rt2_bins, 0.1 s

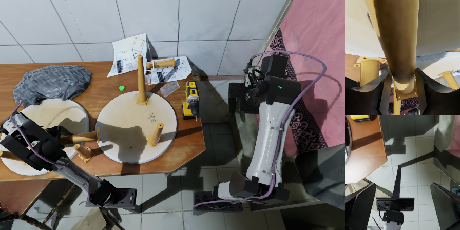R 276 -276 322, 50 1 -86, 0 -100 -1, 87. L 244 471 62, 22 -26 -94, 97 13 20, 37. Camera -96 -26 891, 51 1 -86, 4 -100 1

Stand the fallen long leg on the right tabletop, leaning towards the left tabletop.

0 128 128 128 128 128 128 0 128 128 127 128 128 128 255
